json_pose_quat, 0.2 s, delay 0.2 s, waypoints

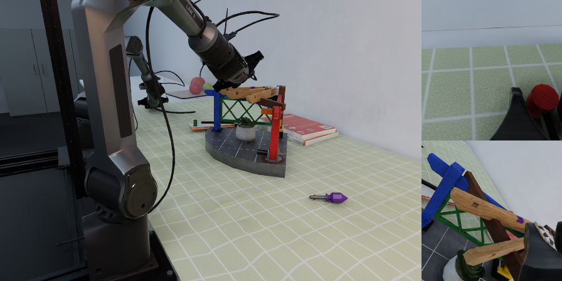R 384 -13 243, 65 73 -22, 67 -41 62, 18. L 318 703 17, 13 87 -47, 99 -13 3, 33. Camera -46 -676 337, 42 84 -34, 89 -45 0
{"right": {"position": [0.384, -0.013, 0.243], "rotation": [0.051, -0.564, -0.539, -0.624], "gripper": 0.018}, "left": {"position": [0.318, 0.703, 0.017], "rotation": [0.329, -0.639, -0.573, -0.393], "gripper": 0.033}}

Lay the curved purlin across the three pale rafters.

{"right": {"position": [0.384, -0.013, 0.242], "rotation": [0.052, -0.566, -0.537, -0.623]}, "left": {"rotation": [0.328, -0.637, -0.574, -0.396], "gripper": 0.029}}
